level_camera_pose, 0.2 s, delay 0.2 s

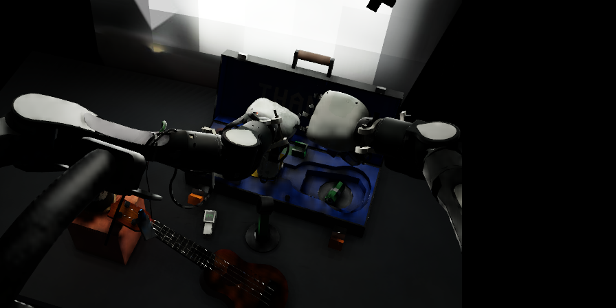R 189 790 668, -21 98 3, -77 -18 61, 16, tips -48 -92 64, -48 -50 69, -30 -74 2, -42 -74 -12, -52 -71 -29. L 77 856 681, 15 99 -3, 33 -2 94, 33, tips 10 -98 78, 11 -40 79, 18 -73 14, 36 -72 6, 55 -70 -2. Camera 938, 0 77 64, 100 0 0
R547698417479598503423482561016t500500500i500500500m500500500r500500500l500500500 L519714420515599497533498594033t500500500i500500500m500500500r500500500l500500500

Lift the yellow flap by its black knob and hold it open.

R548698417479598503422482560000 L520719420515599497534498594029
